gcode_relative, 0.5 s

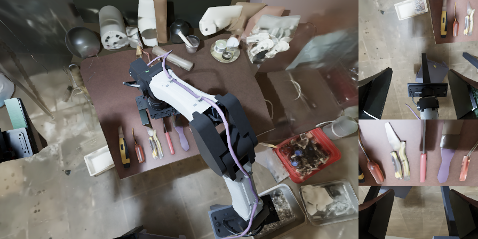R 369 -42 130, 8 1 -100, 6 -100 -1, 86. L 274 257 406, 48 -3 -88, -3 -100 1, 87. Camera 93 -34 800, 37 -9 -93, -25 -97 0

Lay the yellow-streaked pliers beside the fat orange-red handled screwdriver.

M2
